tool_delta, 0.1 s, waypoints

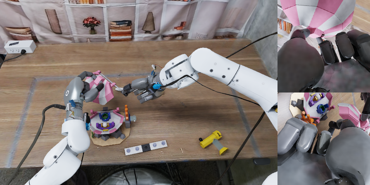R -56 665 462, -89 41 -21, -32 -88 -34, 12, tips -43 -153 230, -43 -173 230, -14 -138 140, 5 -143 133, 21 -150 124. L -157 644 503, 56 53 64, -76 1 65, 18, tips -63 154 218, -63 183 219, -32 150 130, -10 154 129, 2 168 110. Camera 875, 0 82 57, 100 0 0

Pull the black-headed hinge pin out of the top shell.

R504500497499501499492t500501500i500500500r500500500 L499500500500500500492t500500500i500500500m500500500
